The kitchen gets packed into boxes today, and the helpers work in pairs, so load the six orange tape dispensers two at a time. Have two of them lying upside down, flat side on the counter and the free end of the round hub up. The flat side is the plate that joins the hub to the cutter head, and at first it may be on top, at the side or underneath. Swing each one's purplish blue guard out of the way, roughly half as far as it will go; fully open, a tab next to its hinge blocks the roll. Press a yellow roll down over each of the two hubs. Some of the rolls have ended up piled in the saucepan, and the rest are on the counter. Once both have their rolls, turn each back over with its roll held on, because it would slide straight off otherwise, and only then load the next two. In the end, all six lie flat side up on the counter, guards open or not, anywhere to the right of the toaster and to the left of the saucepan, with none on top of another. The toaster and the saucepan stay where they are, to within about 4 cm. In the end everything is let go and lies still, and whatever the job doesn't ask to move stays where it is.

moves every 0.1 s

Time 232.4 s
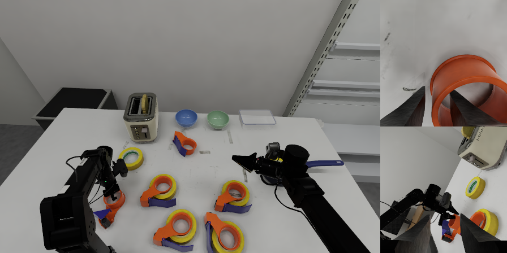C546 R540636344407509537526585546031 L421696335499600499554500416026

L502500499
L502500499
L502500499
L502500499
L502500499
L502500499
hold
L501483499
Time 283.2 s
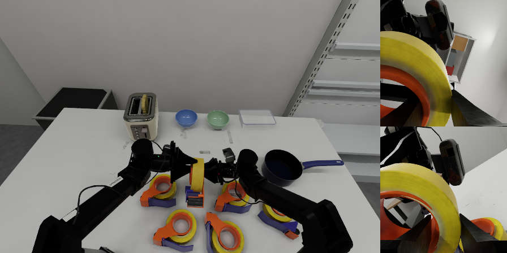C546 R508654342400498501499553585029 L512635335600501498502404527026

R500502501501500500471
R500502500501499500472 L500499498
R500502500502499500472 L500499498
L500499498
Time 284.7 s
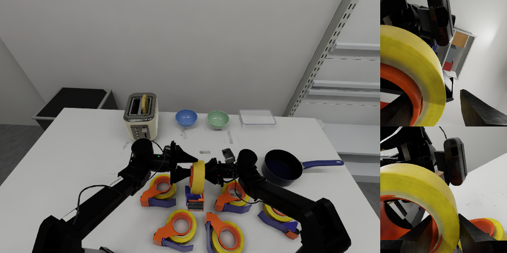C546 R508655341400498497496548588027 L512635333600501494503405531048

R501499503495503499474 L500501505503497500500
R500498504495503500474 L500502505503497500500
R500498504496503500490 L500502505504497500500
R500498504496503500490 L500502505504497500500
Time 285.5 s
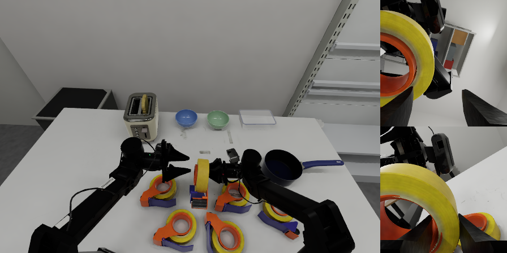C546 R512656343400499501500551586027 L505632332600500493502404527050

R512498527484509497490 L481509506515495506500
R506495533483511497490 L490513507518495509500
R503495538481512496490 L494514506520495510500
R504497539479513496490 L493517506521494511500
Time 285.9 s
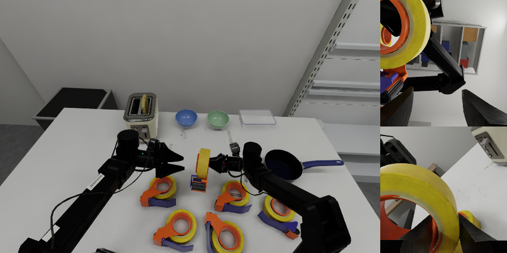C546 R516660357401508514516568572027 L499630332599509495509400503050

R505497537479513496490 L492518506521494511500
R505497535480513496490 L492517506521495511500
R506497532481513497490 L494516506516495510500
R507497530481513497490 L496516506511496508500
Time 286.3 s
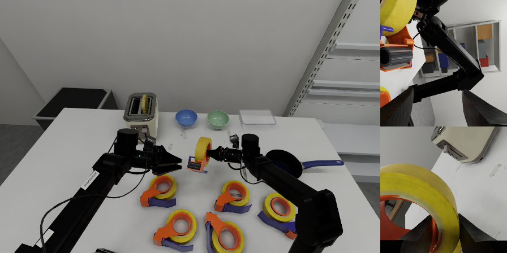C546 R519663368405520526531579552027 L498631332599516500516403484050

R509497529481513497490 L496515506507496507500
R510497527482513496490 L496515506506496506500
R512498525482513496490 L496514506506496507500
R513499523482513497490 L496514506507496507500
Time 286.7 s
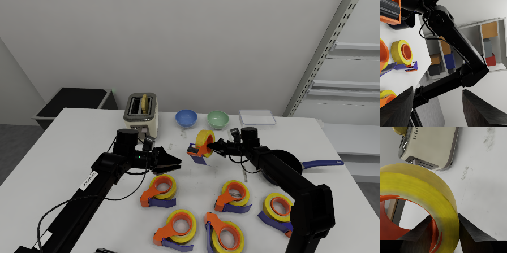C546 R524667380414537535546585524027 L497631332598519502519405476050

R514499520483513497490 L496515506506496507500
R515499519483514496490 L496515505506497507500
R516498516483514496490 L496514505506497506500
R517498514484514496490 L495514505506497506500
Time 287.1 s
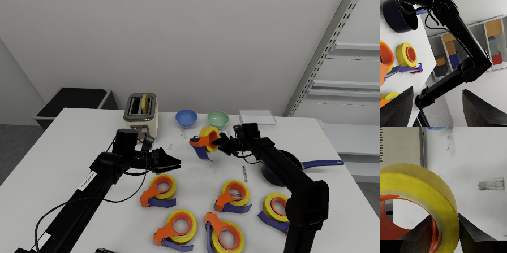C546 R530672386423551538555583500027 L497632331598521504521407471050

R518499511484514496490 L495514506506496507500
R518498510484514496490 L495515506506496507500
R519498507484514496490 L495514505507497507500
R521499505485514495490 L495514505506497507500
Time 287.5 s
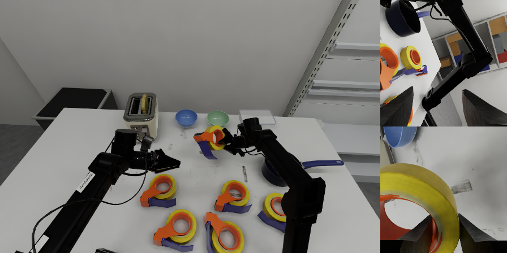C546 R538676389435567537562574474027 L496632331597523506523409465050

R522499502485515494490 L495514505506497507500
R523499500485515494490 L496514505506496507500
R523498497485515494490 L495514505506496507500
R524498495485515494490 L495515505506497507500
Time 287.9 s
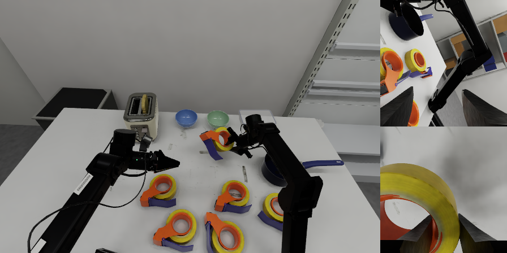C546 R550679388452582530564557448027 L495631331597525509526413458050

R525498491485515493490 L495516505506497507500
R526497489485514492490 L495515505506497507500
R527497486485514491490 L495515505506497508500
R528497483485515490490 L495516505505497508500
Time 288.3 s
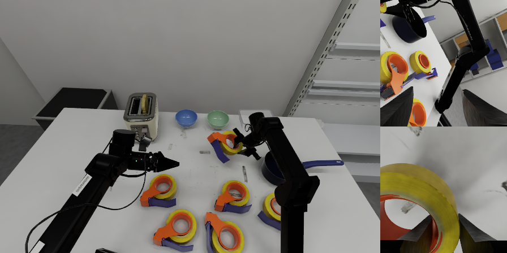C546 R560681383467592519562536430027 L495632331596527511528417453050

R529497479489516491490 L495515505505497507500
R531496477494516491490 L495514504505497507500
R527493482498514493490 L495514504505497507500
R524499488497513493490 L495515505505497507500
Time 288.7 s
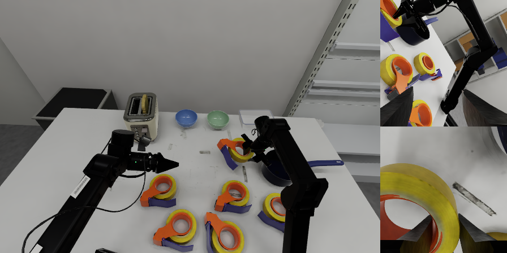C546 R571683374480597511555520419027 L494631331595528513530420448050

R521508489494512493490 L496516505505497507500
R514508491494510494490 L496516504503497507500
R506509495493507496490 L496516504503498507500
R500512499493505498490 L495517505503498507500
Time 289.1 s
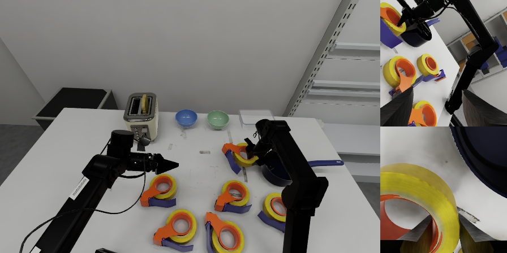C546 R576687371487599504551510415027 L494631331595529514532422446050

R499514499492505498490 L495516505503498506500
R500506499495504498490 L496515505503497506500
R500502500498504499490 L495515505503497506500
R499501501500504499490 L495516505503497507500
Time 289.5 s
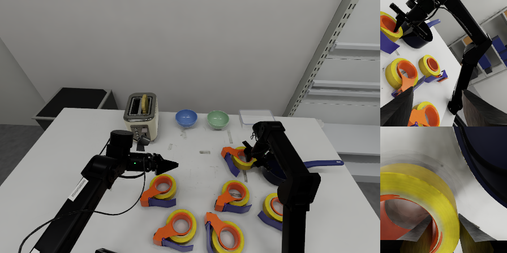C546 R576693371488599496551502414027 L494631331594529516533425442050

R499503501500504499490 L495517505503497507500
R499501500500504499490 L495517504502497507500
R499501501501504499490 L496517504502498506500
R499501501501504499490 L496517504502498507500
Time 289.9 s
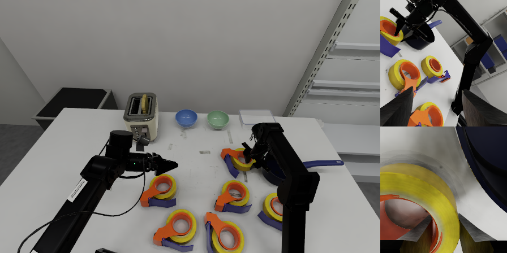C546 R576696371487599495551502414027 L494631331594530517534427440050

R500502501501504499490 L495517504503498507500
R501501499501504498490 L495517504502497507500
R502500499501504498518 L495516504503497507500
R503499499500504497518 L495516504504497507500
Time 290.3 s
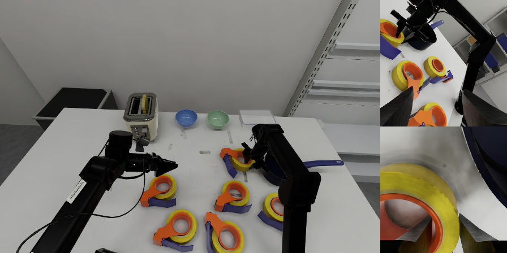C546 R575696372486599497550505414034 L493631331593531519535430438050

R503499499499504497515 L495517504503498507500
R503498499499504497500 L496517505502498506500
R503498498499504497500 L496518505500498506500
R503498498499504497500 L496517505500497506500
